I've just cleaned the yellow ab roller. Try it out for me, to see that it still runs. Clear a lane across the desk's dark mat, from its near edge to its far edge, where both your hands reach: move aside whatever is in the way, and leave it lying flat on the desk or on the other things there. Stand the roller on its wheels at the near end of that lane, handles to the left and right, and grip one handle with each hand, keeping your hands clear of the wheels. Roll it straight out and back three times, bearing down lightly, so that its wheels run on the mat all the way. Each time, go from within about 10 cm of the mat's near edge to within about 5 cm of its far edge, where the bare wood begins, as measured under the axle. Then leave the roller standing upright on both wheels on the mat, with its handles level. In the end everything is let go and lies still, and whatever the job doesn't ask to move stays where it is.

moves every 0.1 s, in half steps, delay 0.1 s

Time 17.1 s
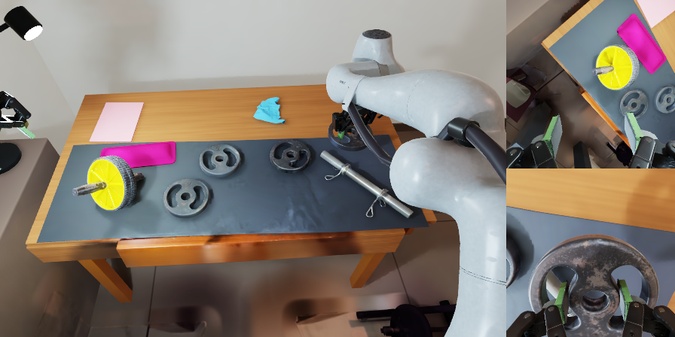C551 R578702444502600500597498526059e580605328 L382629361496597524553481583077e429556234

R525588532 L512556545495450490495
R514600523 L514564549493446489495
R505594516 L514566551493444491494
R503580512 L512564551493444491500
R501560514 L509562553493442493500
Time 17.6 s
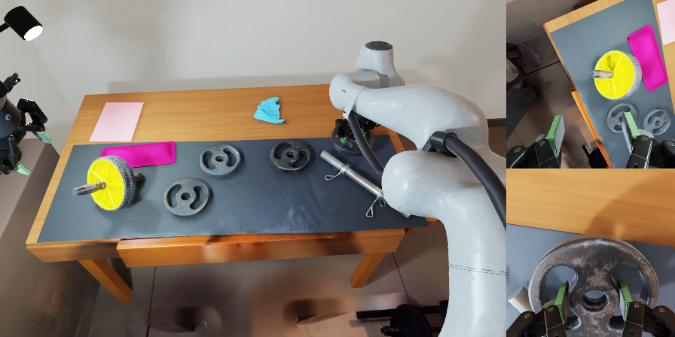C551 R582714447502600499597499526059e581616332 L386640367494598519525483595071e428555243

R501544514 L507558556493442493500
R501530512 L505556556494442495500
R501522510 L503556556494444497500
R501520508502500504515 L499558556492444499500
R501520506500500504515 L499560554492444501500
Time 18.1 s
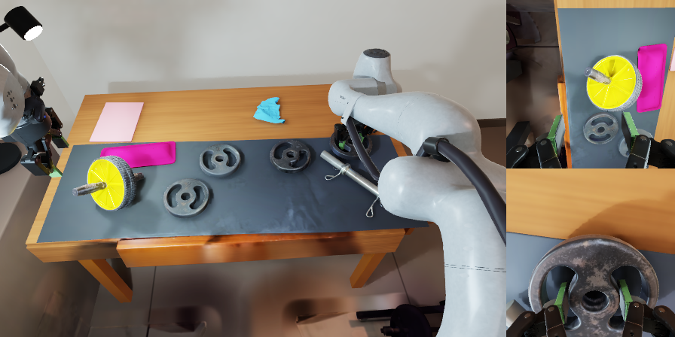C551 R582718448501600499597499526059e581620333 L390652374494599512489487599071e426554255

R501522506500500504515 L497560554492444501494
R500528500498500504509 L499560554492444503494
R500538482494500503500 L497562552494444503493
R502536476492500501500 L497562552494444503500
R502502480494506501500 L496558547494450505500
